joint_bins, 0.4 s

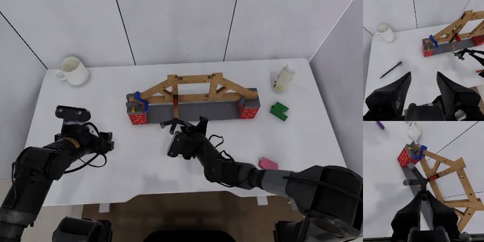R joints 62 102 -49 64 -33 -96, 309 26 158, 79 40 -47, 61 -36 71, 11. L joints -10 51 -45 0 50 0, 241 267 249, 60 -10 -79, -15 -99 1, 59. Camera -5 23 834, 44 2 -90, 1 -100 -2

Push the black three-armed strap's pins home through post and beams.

131 131 132 109 90 102 0 128 128 128 128 128 128 154
